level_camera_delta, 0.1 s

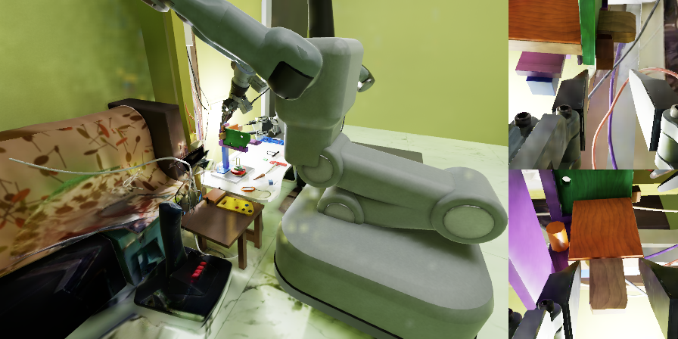R -41 353 1091, -87 -1 -49, 1 -100 -1, 38. L -124 286 988, -39 85 34, -53 9 -84, 26. Camera 567, 0 46 89, 100 1 0

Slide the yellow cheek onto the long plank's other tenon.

R499500506501501500501 L501500499500500500501
